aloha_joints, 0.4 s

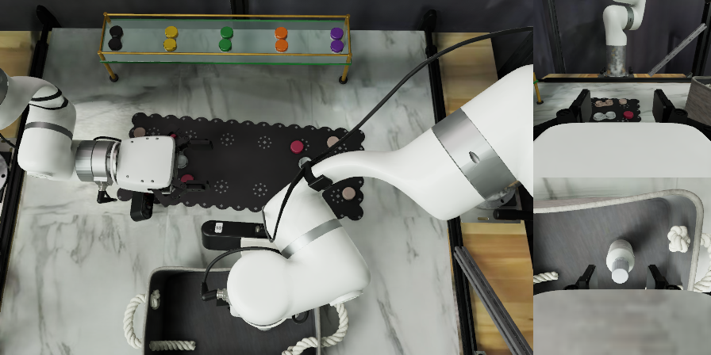R joints 31 16 -73 0 58 120, -273 -74 160, 0 0 -100, -1 -100 0, 51. L joints -2 12 -19 180 86 0, -20 34 149, -1 -100 0, -100 1 1, 70. Camera -340 -81 978, 34 1 -94, 1 -100 -1
[-0.028, 0.211, -0.327, 3.146, 1.500, -0.001, 0.79, 0.534, 0.273, -1.280, 0.001, 1.016, 2.096, 0.57]

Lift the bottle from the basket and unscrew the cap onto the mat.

[-0.028, 0.211, -0.327, 3.146, 1.500, -0.001, 0.79, 0.543, 0.345, -1.259, 0.002, 0.921, 2.103, 0.52]
